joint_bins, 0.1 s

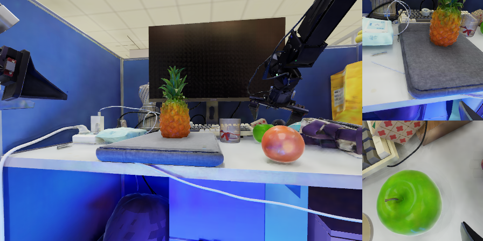R joints 0 117 87 -14 4 33, 555 -326 83, 69 -9 -72, -45 -83 -32, 87. L joints -16 15 1 3 9 -4, 240 213 127, 89 -40 -21, -38 -92 12, 88. Camera -30 -18 99, 100 1 -2, 1 -100 0

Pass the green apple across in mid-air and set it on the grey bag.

128 133 132 129 128 128 255 128 128 128 128 128 128 255
